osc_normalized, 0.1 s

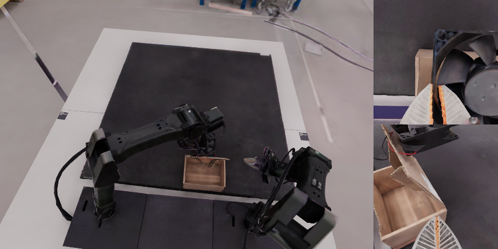R 193 -241 199, 38 80 -46, 90 -43 -1, 0. L 239 -29 203, 22 -4 -98, 7 -100 5, 6. Camera -99 -18 885, 53 2 -85, 8 -100 3

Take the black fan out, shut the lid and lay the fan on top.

[0.000, 0.000, 0.000, 0.000, 0.000, 0.000, 1.00, -0.054, -0.035, -0.057, 0.006, 0.000, -0.008, 1.00]
